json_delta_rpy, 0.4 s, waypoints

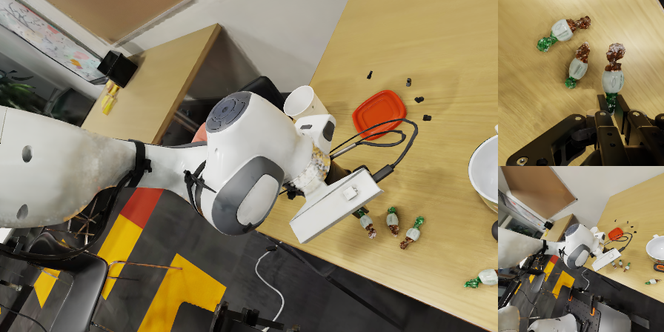R 444 -204 61, 1 -1 -100, -59 81 -1, 12. Camera 229 -514 604, 37 71 -60, 26 -70 -67

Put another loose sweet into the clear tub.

{"arm": {"position": {"x": 65.8, "y": 155.5, "z": 59.2}, "rotation": {"roll": 0.6, "pitch": 0.5, "yaw": -2.2}, "grip": 0.00}}
